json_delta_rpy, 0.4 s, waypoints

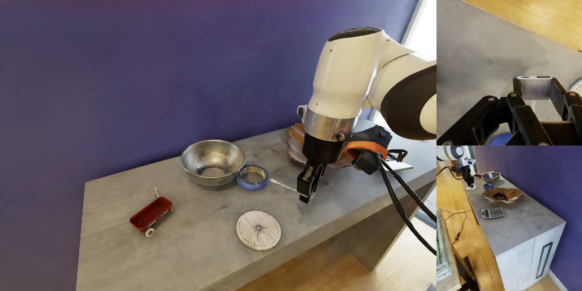R 361 401 74, 0 -1 -100, -30 95 -1, 37. Camera 153 773 446, 73 -43 -54, -51 -86 -1

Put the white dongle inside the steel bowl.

{"arm": {"position": {"x": 93.4, "y": 38.2, "z": 43.0}, "rotation": {"roll": 0.4, "pitch": 0.2, "yaw": 10.8}, "grip": 0.00}}
